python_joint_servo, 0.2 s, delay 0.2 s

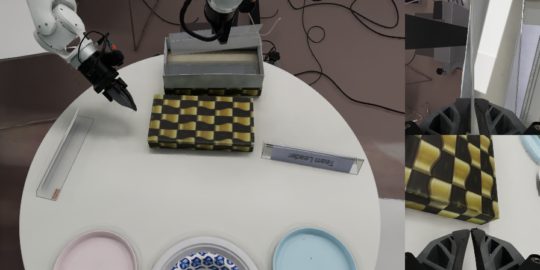R joints -32 -16 -2 -85 15 -24 21, 459 -268 76, 48 61 -63, 82 -5 57, 0. L joints -30 -91 47 -87 83 -46 52, 290 -43 184, -43 -5 -90, 90 11 -43, 2. Camera 964 -94 803, -50 1 -87, 2 100 0
right.servo_j([-0.566, -0.281, -0.039, -1.476, 0.258, -0.423, 0.360])
right.gripper.move(0.000)
left.servo_j([-0.521, -1.580, 0.823, -1.521, 1.441, -0.797, 0.905])
left.gripper.move(0.002)

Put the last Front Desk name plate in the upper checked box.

left.servo_j([-0.474, -1.677, 0.862, -1.522, 1.476, -0.686, 0.885])
left.gripper.move(0.000)
